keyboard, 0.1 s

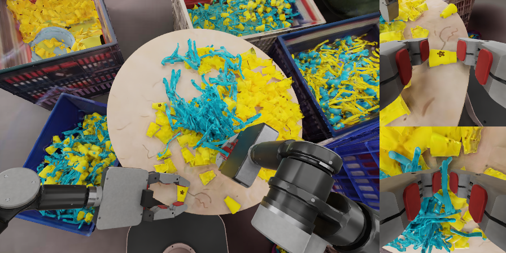R 177 634 90, 0 99 15, -54 12 -83, 23. L 37 644 -49, 83 56 -3, -13 14 -98, 52. Camera 668, 8 96 28, 100 -9 0

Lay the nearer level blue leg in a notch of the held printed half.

R> a1 f1 x1 L> x1
